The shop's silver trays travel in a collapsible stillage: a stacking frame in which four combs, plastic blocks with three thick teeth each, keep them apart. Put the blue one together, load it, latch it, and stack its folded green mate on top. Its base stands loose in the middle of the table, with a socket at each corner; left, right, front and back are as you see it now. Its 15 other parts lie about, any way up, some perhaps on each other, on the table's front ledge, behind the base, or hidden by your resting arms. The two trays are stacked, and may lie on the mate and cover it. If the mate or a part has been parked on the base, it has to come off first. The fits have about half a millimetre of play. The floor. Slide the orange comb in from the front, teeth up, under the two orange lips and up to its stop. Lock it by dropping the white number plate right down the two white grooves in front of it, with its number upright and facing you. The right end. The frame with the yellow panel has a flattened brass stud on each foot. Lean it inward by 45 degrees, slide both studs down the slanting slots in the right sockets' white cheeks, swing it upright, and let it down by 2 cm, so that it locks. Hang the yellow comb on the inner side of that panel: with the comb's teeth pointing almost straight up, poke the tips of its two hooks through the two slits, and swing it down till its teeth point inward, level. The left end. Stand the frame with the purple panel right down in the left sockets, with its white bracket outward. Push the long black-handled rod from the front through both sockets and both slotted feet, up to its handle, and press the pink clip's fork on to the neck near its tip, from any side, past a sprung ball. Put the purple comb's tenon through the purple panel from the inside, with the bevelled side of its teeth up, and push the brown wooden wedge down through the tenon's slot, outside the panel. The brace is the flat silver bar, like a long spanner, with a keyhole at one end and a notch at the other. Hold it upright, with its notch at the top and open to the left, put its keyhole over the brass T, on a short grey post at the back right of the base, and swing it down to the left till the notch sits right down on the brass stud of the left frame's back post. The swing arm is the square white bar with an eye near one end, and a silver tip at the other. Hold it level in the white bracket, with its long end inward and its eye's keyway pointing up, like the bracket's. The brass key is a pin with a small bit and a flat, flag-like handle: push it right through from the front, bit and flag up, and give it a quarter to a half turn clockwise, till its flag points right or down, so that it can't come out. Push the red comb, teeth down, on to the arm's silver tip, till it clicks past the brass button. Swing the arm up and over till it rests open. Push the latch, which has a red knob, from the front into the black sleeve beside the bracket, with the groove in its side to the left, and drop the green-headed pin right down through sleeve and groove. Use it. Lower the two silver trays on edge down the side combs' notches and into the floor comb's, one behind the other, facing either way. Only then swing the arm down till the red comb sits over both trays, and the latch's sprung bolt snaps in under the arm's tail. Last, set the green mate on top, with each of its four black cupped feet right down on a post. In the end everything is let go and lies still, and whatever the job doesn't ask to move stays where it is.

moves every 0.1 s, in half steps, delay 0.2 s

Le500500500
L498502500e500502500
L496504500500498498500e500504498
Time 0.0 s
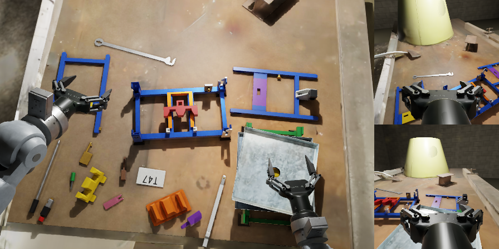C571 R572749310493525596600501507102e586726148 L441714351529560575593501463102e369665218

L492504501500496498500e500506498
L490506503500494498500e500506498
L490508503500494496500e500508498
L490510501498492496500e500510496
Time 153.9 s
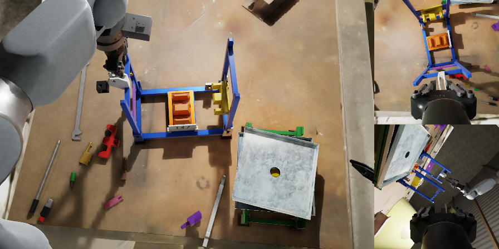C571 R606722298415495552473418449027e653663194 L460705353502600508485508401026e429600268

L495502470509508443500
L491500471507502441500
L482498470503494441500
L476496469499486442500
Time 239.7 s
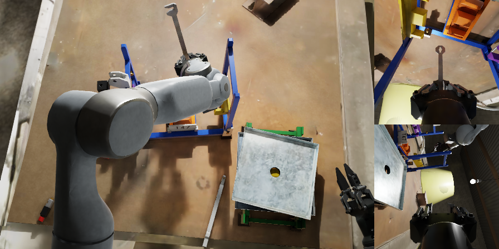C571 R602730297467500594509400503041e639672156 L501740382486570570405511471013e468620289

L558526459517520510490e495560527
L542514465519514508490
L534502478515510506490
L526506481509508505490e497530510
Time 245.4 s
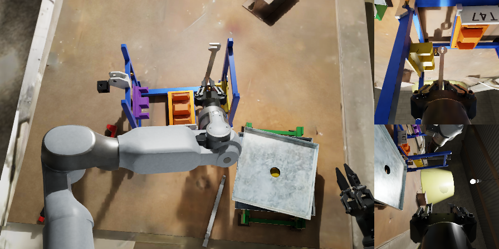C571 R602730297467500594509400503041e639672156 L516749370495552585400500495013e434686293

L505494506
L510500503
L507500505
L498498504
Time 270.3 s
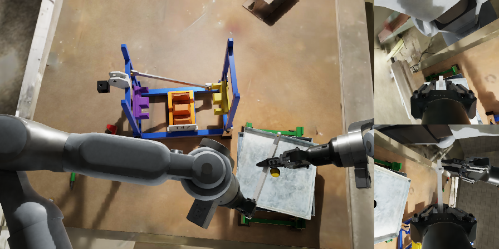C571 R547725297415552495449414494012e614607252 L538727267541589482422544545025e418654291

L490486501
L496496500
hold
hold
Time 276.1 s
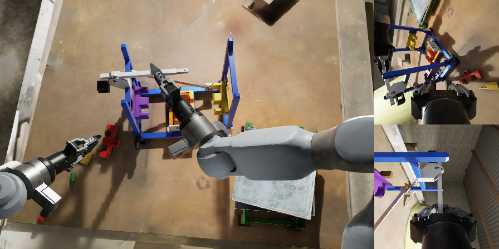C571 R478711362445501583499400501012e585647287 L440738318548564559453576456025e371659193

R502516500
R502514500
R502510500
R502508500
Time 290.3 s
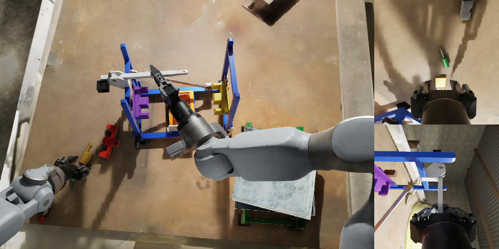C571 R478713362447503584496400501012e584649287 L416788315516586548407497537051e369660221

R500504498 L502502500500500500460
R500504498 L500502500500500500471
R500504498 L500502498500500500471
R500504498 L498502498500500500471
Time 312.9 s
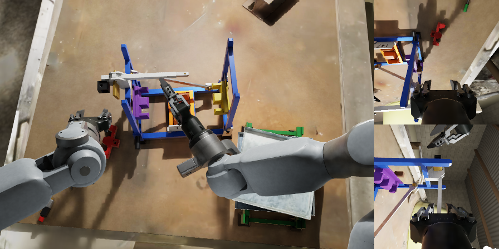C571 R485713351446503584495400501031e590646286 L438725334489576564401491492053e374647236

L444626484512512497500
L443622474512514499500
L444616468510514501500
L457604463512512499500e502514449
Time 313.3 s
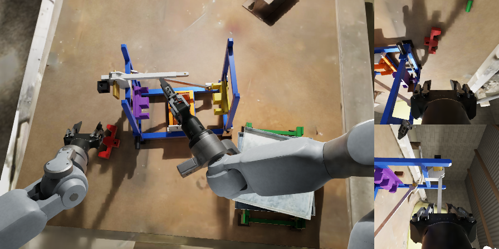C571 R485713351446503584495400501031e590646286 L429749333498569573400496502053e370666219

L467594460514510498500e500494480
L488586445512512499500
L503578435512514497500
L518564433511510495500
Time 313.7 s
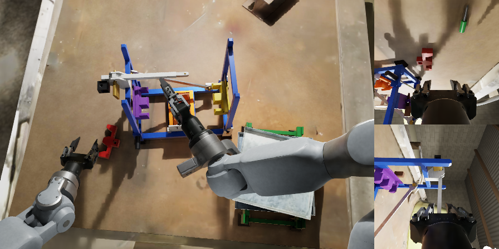C571 R485713351446503584495400501031e590646286 L424768326508560580401496512053e370672207

L525552437511506493500
L525532455509504493500
L515524470506502495500e522550431
L505508491e518536448
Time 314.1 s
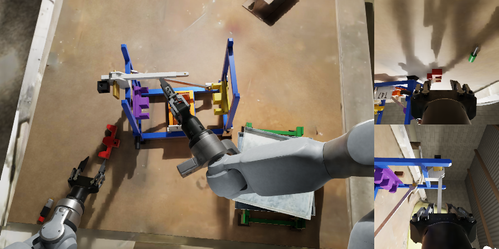C571 R485713351446503584495400501031e590646286 L429779314516552584402499520053e371677203

L492504499
L493498505
L496502500
hold
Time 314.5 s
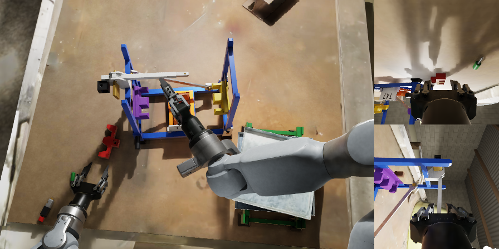C571 R485713351446503584495400501031e590646286 L431781310518549585402501521053e374683194

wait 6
L504506514
L507512525500500502500
L504510518e524546467
L501510512e529546454
L498510516
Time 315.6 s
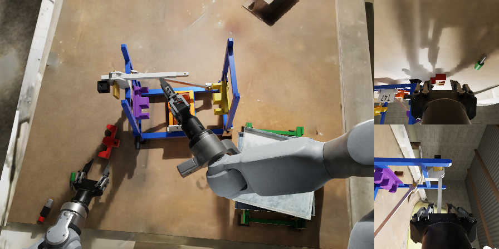C571 R485713351446503584495400501031e590646286 L432783313518550585402500521053e375687194

L501506522
L502508516e524538477
L503510510e529540469
L497506512
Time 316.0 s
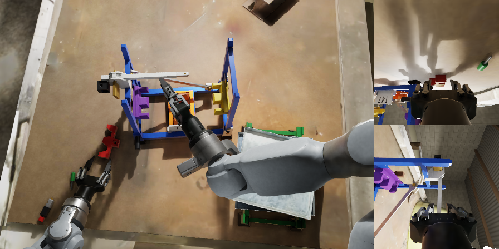C571 R485713351446503584495400501031e590646286 L432785316518550585402499521053e379694189

L500504514
L501506512e522532483
L503506506e527532475
L496500504
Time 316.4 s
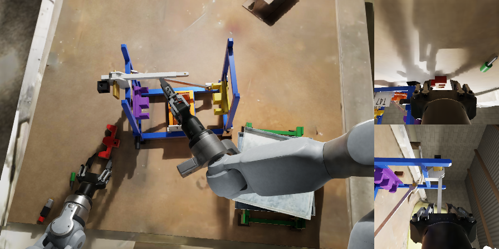C571 R485713351446503584495400501031e590646286 L433786319518550585402499521053e383700186

L496498504
hold
hold
L500500500500500500460
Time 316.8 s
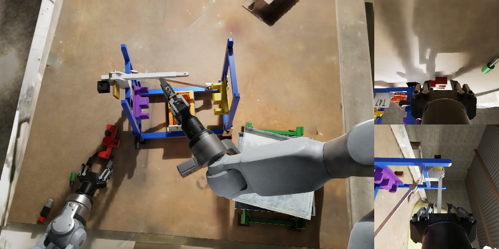C571 R485713351446503584495400501031e590646286 L433787319518550585402500521053e386704183

L500500500500500500460
L500500500500500500460
L500500500500500500469
L500500500500500500469
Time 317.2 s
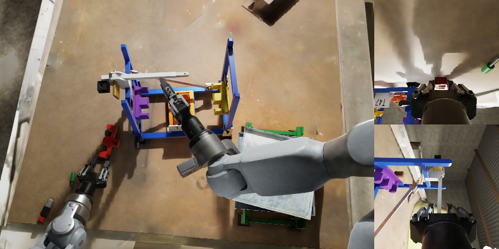C571 R485713351446503584495400501031e590646285 L433787319518550585402500521032e386704183

L500500500500500500469
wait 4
R517504490496500502500 L500484500
R536508482493500507500 L500468500
R555514468487500510500 L502448498
R564518460485500510500e548482478 L505440493500500496490e492470481
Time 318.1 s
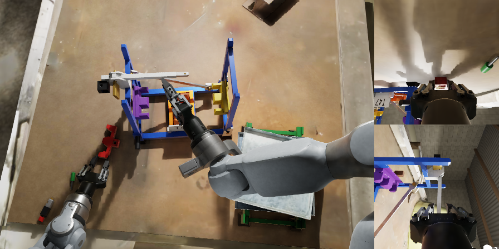C571 R486713351447503584496400502031e591646285 L432787319518550585402500520032e386703183

R568516460485500512500e545476475 L511442471496498486490e494456466
R570518460487500510500 L515442452494498479490
R574518461485502510500 L530444448495500476490
R576518459485504512500 L542438459497502476490
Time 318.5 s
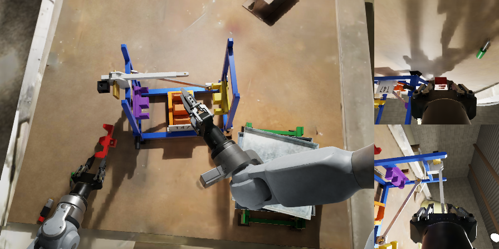C571 R500716343446507584505401511031e603643280 L433776315520551584402507519032e384695178

R584518456485504512500 L560438463497502470490
R591522453481504512500e563476450 L571434468498504466490
R605522450479506512500e571474435 L587436470500506462490e502474484
R611520447482506514500 L594440473500506462490e497482494
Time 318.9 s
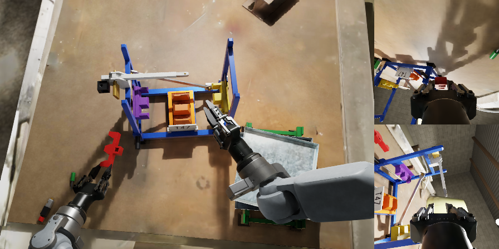C571 R514718336447510584513403520031e614642273 L440766307528550582405524519032e385687170

R613524449482508514500 L601448482500506462490
R611526451481510512500 L602456490502506462490
R607522453481510512500 L596458511504504461490
R604520456483510512500e566492390 L591460524502500464490e502558538
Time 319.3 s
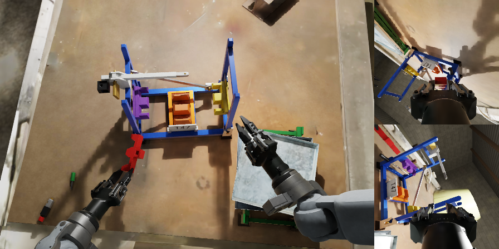C571 R538723325449516585525409532031e631637255 L461754301546539579418552522032e386687168

R606520456485510514500e561496380 L590458544500498464490e509578547
R612522455483512514500 L593456554500498462490
R620524456483514514500 L590450566497494460490
R624520456483512514500 L588450568493492460490
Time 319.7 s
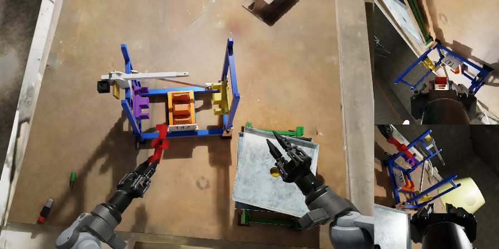C571 R556726317452521585534415540031e642635236 L478747306554527579432570522032e387698174

R626524455483512514500e497458440 L589444570496494462490e605626534
R626522457485512512500e493462457 L589444570496494462490e626622532
R610522461485512512500 L572450564494492464490
R597520465487508510500 L561456555494494468490
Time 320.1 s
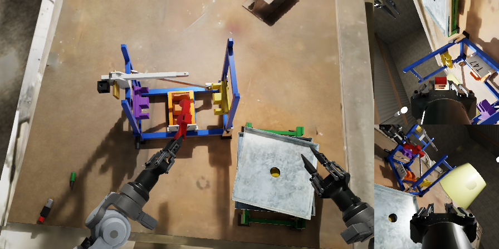C571 R583731306456526586549426547031e644627220 L499735322556512582457589516032e405725183

R569514474491506507500 L550464549493494475490e609558524
R551510484494504505500e502496480 L542466548493492477490e615550517
R523504491e505502473 L530466547493490475490
R512500499 L524470548493492477490
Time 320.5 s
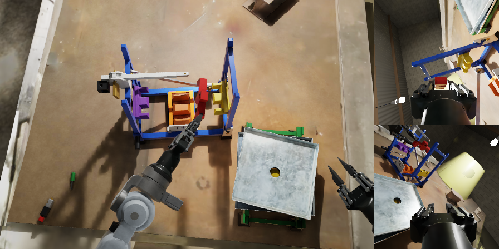C571 R600734300459530586556434550031e643622217 L511727333554504584476597510032e427740190

L503478542492490479490
L480484537488488481490
Re506504479 L477490525490490485490
Re505506475 L482488518495492489490
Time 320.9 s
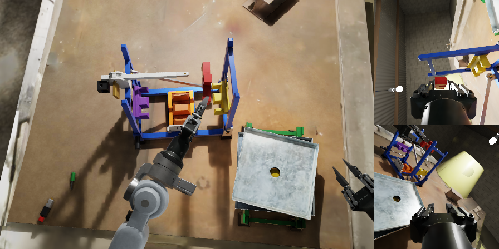C571 R602734299459530586557435550031e643623214 L514722342548501588492600503032e441745195

L491494509497496494490e493500509
L494496505e485500508
hold
hold
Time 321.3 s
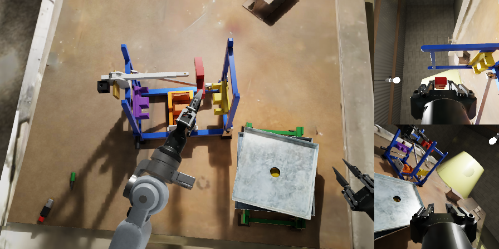C571 R602734299459530586557435550031e644623212 L511720345544502590499600499032e444746197

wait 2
L494498499
L488498499500498502490
L486498500
L486498500502498500490
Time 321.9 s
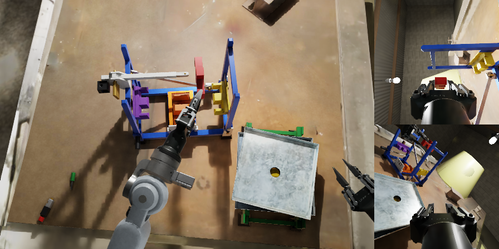C571 R602734299459530586557435550031e644623212 L510720345544502590499600499032e443746197

L484500500
L486502500500498502490e480496500
L492502499e482498504
hold
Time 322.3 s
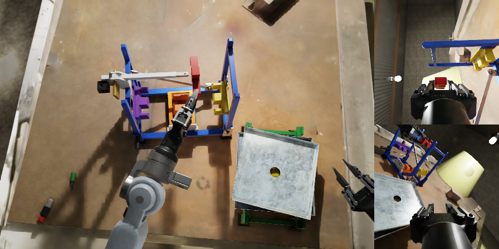C571 R602734299459530586557435550031e644623212 L508720345543501590498600500032e441746196

hold
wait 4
L496500500
L490500499
L486500500
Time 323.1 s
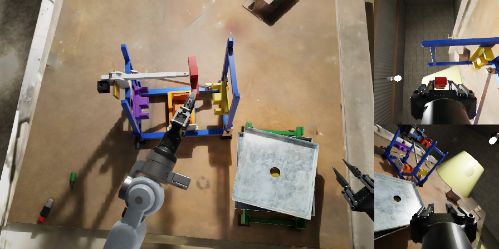C571 R602734299459530586557435550031e644623212 L507720345543501590498600500032e439745197

L486500500
L482500498
L478500499
L480500498
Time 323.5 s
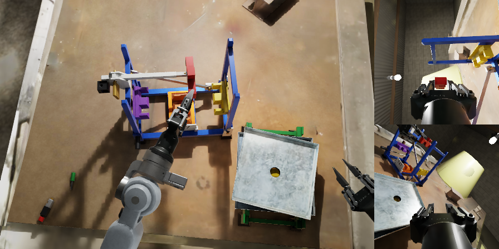C571 R602734299459530586557435550031e644623212 L505720345543501590498600500032e438745196

L480500500
L482500500
L484500500
L484500500
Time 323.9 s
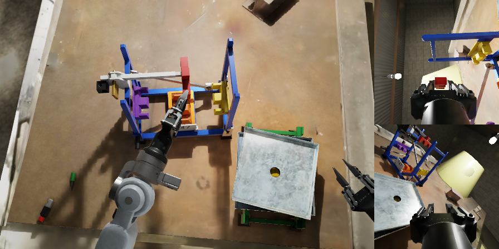C571 R602734299459530586557435550031e644623212 L501720345543501590498600500032e436744195

L482500500
L490500499
L494500499
L498498500
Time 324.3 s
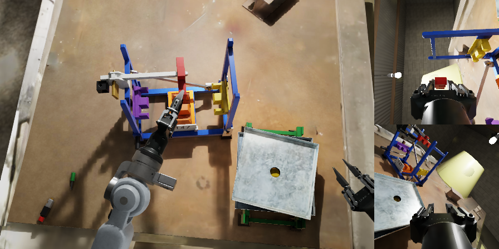C571 R602734299459530586557435550031e644623212 L498720345543501590498600500032e434743194

hold
hold
hold
hold
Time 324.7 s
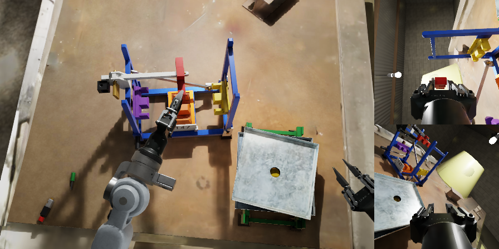C571 R602734299459530586557435550031e644623212 L498720344543501590498600500032e434743194

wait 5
L498500498
L496500498
L496502498
hold
hold
hold
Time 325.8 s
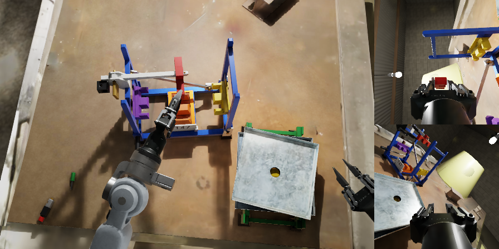C571 R602734299459530586557435550031e644623212 L497719345543501590497600500032e434743194

L502474500500500484490
L504446502502500468490
L502432502504498461490
L496436502504498461490e509504507
L490438501503500459490e493500509
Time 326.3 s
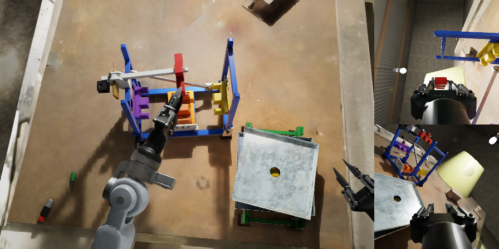C571 R602734299459530586557435550031e644623212 L498713344543494590513599500032e437744193

L490442499502500462490
L482442500502498464490
L478438501504498461490e501502508
L474442501504500461490e485500512
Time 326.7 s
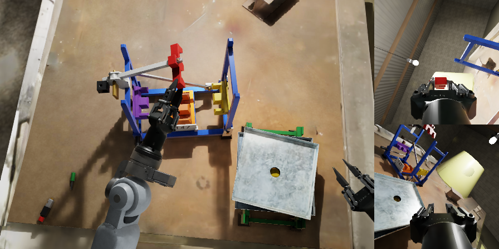C571 R602734299459530586557435550031e644623212 L496700344539481590541591502032e440745194

L476448499502500464490
L468450498502498462490
L462448498503498459490e495500507
L458454499504500461490e475498511
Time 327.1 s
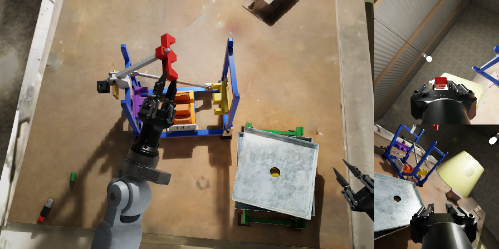C571 R602734299459530586557435550031e644623212 L491689344531469590566575503032e441745195

L462458498502500466490
L455460497502500464490
L451460498504500461490e491500507
L447466498504498461490e475498509
